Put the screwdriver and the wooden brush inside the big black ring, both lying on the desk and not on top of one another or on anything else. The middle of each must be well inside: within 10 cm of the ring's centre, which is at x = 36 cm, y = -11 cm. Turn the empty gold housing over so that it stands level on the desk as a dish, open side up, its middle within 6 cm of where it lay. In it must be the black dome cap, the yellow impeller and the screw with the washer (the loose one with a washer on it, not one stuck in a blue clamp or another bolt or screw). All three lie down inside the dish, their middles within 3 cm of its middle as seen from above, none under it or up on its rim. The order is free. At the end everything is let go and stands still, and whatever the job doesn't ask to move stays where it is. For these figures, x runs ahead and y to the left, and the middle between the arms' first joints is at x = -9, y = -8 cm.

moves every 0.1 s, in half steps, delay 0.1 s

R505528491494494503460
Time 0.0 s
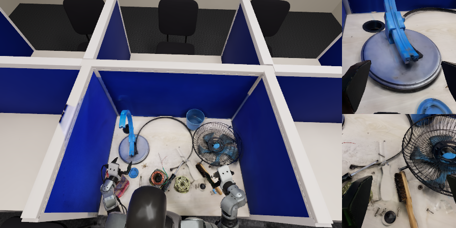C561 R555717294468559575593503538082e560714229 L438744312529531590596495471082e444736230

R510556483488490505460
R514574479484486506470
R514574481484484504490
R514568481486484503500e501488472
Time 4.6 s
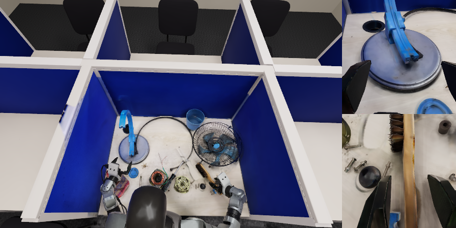C561 R563762286449571549581521554039e560713228 L438744312529531590596495471082e444736230

R496506498
R496504498
R498504498
hold
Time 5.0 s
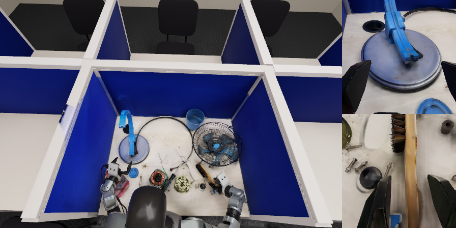C561 R562763286448570549581522555039e560713228 L438744312529531590596495471082e444736230

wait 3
R500500500498500500461
R500500500498500500461
R500500500500500500476
R502500500500500500490
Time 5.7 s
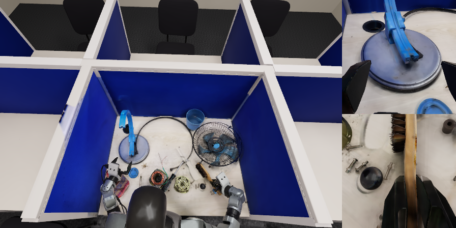C561 R562763286448571548581522554011e560714228 L438744312529531590596495471082e444736230

R502500500500500500489
R502500500500500500489
R500480498489500493490
R500460496481500486490
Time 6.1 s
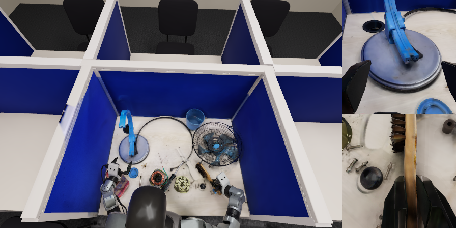C561 R562763286448571548581522554011e560713228 L438744312529531590596495471082e444736230

R469456493483500490490
R437460494
R423462497502500504490
R423464515509500509490
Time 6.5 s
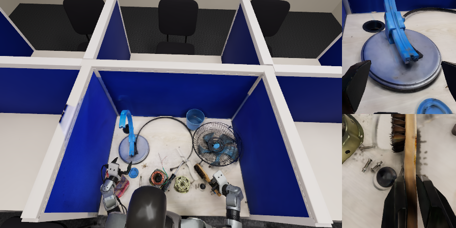C561 R557757284453579540582522553011e562710225 L438744312529531590596495471082e444736230

R427466533513500513490
R428468541515500515490
R445474529511500511490
R442480528509500513490
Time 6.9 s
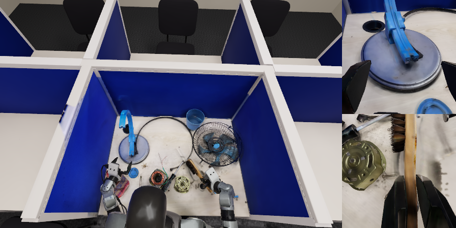C561 R545751289449573546581523554011e560712225 L438744312529531590596495471082e444736230

R437478534509500513490
R424474543511500515490
R443482530507500511490
R447490535505502510490
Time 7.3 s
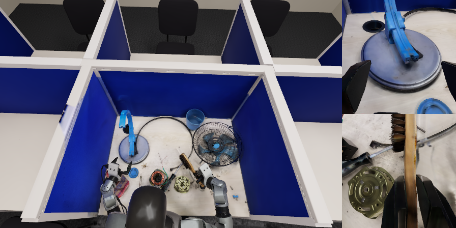C561 R535748296445566551580524555011e558717230 L438744312529531590596495471082e444736230

R446494545505506508490
R435492558507508507490
R451498539503508506490
R460506544498510502490
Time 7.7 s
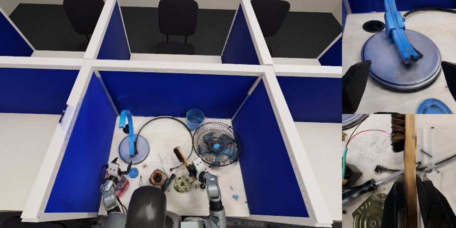C561 R526746305444562556581526553011e553721238 L438744312529531590596495471082e444736230

R465510558496516498490
R461512572496518498490
R473514551496514498490
R479520552495518494490
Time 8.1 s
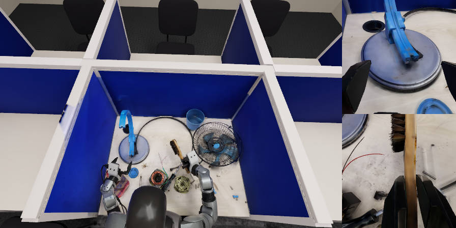C561 R519747315449562560585527545011e546724247 L438744312529531590596495471082e444736230

R480522562493522493490
R475524577493524493490
R485522556493518493490
R483524554493516493490
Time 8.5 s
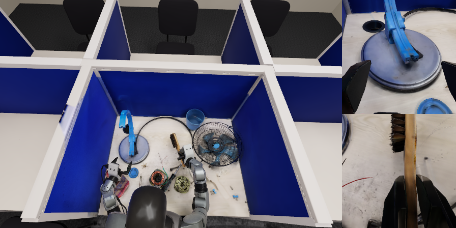C561 R516751326459566563591526531011e538724256 L438744312529531590596495471082e444736230

R480520564495518492490
R476520569495520492490
R483520558495518494490
R488518545499512494490
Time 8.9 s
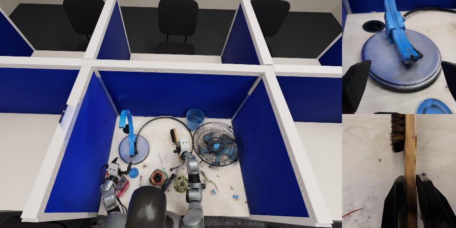C561 R514756335470571564595523519011e531721264 L438744312529531590596495471082e444736230

R487516535502508496490
R483510532504504498490
R483504530506502499490
R482500526506502497490
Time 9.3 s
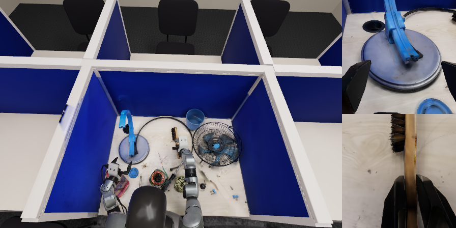C561 R514761340476573564597522512011e527718269 L438744312529531590596495471082e444736230

R482496524
R480496520504500498490
R484498518
R484500518
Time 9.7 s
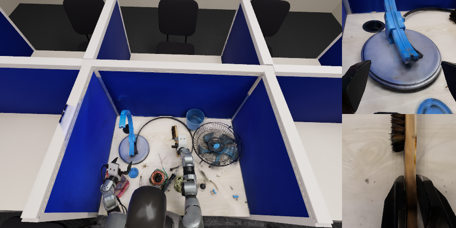C561 R513762343478572566597522509011e526715271 L438744312529531590596495471082e444736230

R483500512502498498490
R487500507
R486498503
R486498501
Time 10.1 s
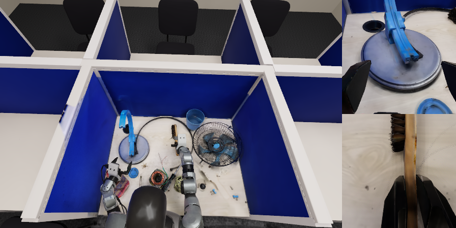C561 R513763345478571567597522508011e525714272 L438744312529531590596495471082e444736230

R486496499
R486496499
R486496499
R488498501
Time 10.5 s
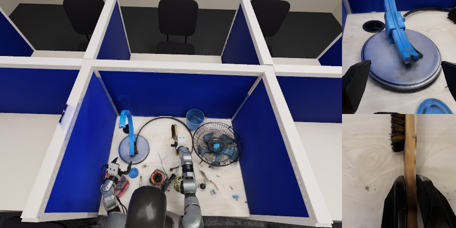C561 R512763345479571567597521508011e525713273 L438744312529531590596495471082e444736230

R490498501
R494498501
R496498500
R496498500
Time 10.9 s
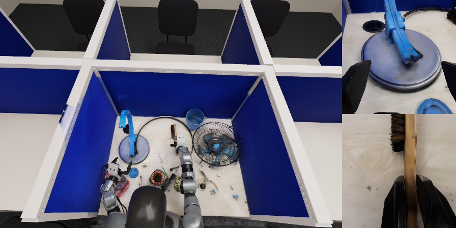C561 R512763345479572566597521509011e524713273 L438744312529531590596495471082e444736230

hold
hold
R500498500500500502535
R500498502500500502535
R500496504502500500527
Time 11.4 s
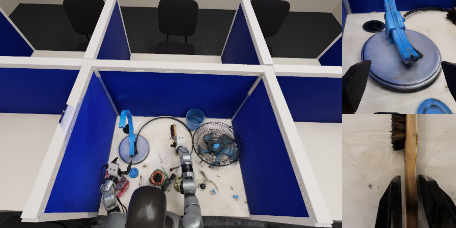C561 R511763344478572565597521509029e524713273 L438744312529531590596495471082e444736230

R503494506502500500508
R503492506
R502494504
R502498504
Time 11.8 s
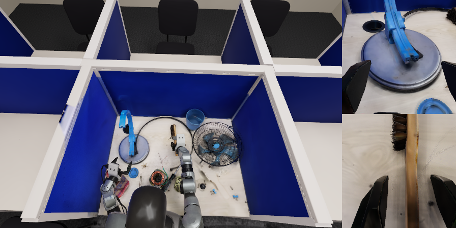C561 R511763345478572566597521510046e524713273 L438744312529531590596495471082e444736230

R502464502
R502432500
R509432473497486494500
R517456442493472491500
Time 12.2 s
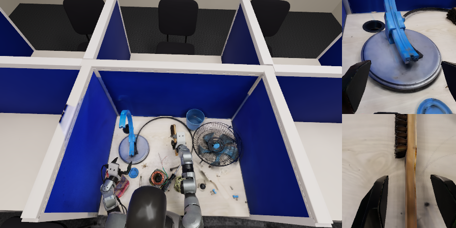C561 R512756345479572566598519511046e526714272 L438744312529531590596495471082e444736230

R519482422491462487500
R508488419493456487500
R506496415491456487500
R510498415491456487500
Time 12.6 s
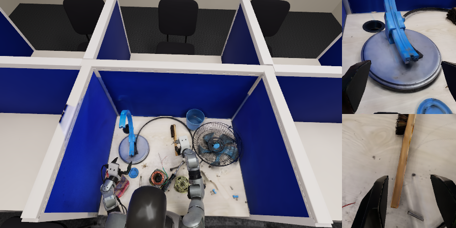C561 R517752333473577558595511530046e535717267 L438744312529531590596495471082e444736230

R508502415489456487500
R512504418491458487500
R510504419491458489500
R508504419489458489500
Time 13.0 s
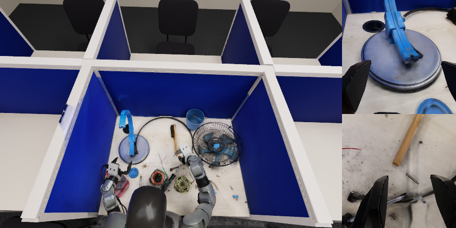C561 R521752319467582546585504553046e547716261 L438744312529531590596495471082e444736230

R510504421491458489500
R513504422491460489500
R511506423491460489500
R511504427493460489500
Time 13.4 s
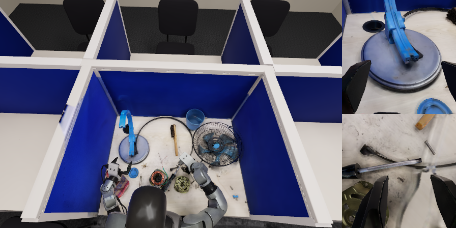C561 R523753306465588532568501573046e556711254 L438744312529531590596495471082e444736230

R513506426493460489500
R515506430493462489500
R510502455495476492500
R509502463497480492500
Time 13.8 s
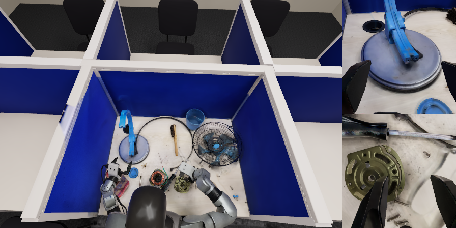C561 R525754293464592518548501588046e562705249 L438744312529531590596495471082e444736230

R513502467497482492500
R517504464497482490500
R515502472499486492500
R514502479499490494500
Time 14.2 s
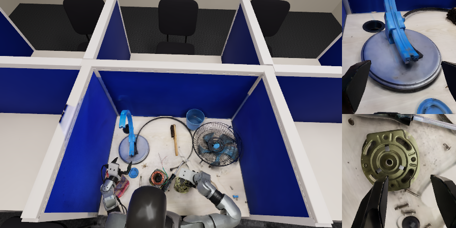C561 R526754286466593512536501593046e564702246 L438744312529531590596495471082e444736230

R512502483500492496500
R513502487500494496500
R513502489499494494500
R513502489499494494500
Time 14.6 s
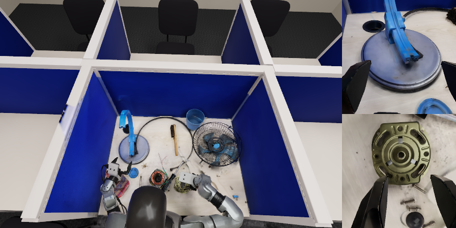C561 R527754282467594508529502596046e566700244 L438744312529531590596495471082e444736230

R513502489499494494500
R513502493
R512502497
R510502501
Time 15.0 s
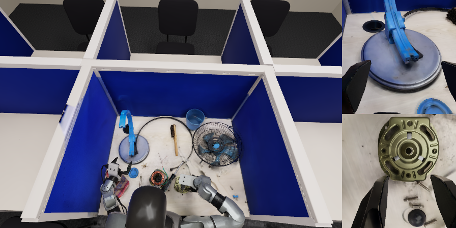C561 R527755280469595506525502597046e566699244 L438744312529531590596495471082e444736230

R510500503
R512500503
R512500503
R509498507
